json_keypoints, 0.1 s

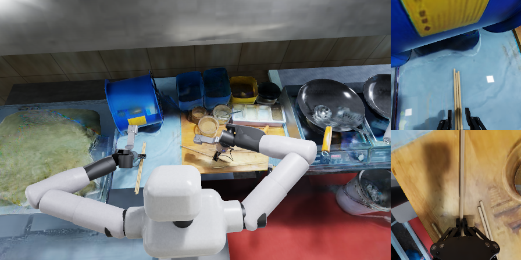R 368 -155 16, 7 16 -99, 91 -42 0, 5. L 391 247 35, 42 -4 -91, -9 -100 0, 29. Camera -137 -46 1193, 50 -1 -87, -5 -100 -2
{"right": {"points": [359.3, -173.9, 134.0, 356.6, -149.9, 15.8, 379.1, -160.3, 15.8]}, "left": {"points": [341.0, 252.4, 144.2, 388.9, 223.0, 35.4, 393.4, 271.8, 35.2]}}

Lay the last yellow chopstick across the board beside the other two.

{"right": {"points": [358.8, -173.3, 145.6, 358.3, -150.1, 27.4, 376.5, -158.4, 27.4]}, "left": {"points": [341.0, 252.4, 144.1, 388.9, 223.2, 35.3, 393.3, 271.7, 35.1]}}
